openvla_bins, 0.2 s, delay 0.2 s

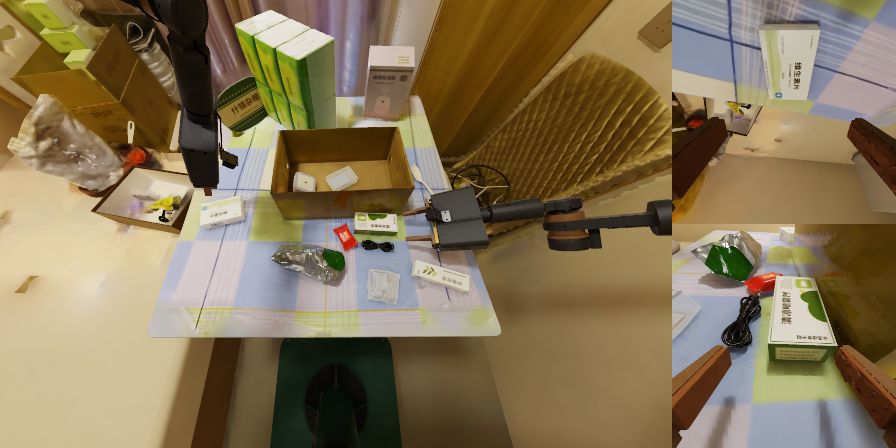R 190 5 486, -88 15 44, 4 -91 41, 62. L -284 -105 419, -43 46 77, 26 89 -39, 71. Base. Head 0 66. Camera 494, 0 -41 -91

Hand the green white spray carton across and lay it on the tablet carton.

125 126 132 125 130 130 217 128 128 128 128 128 128 255 128 128 128 128 128
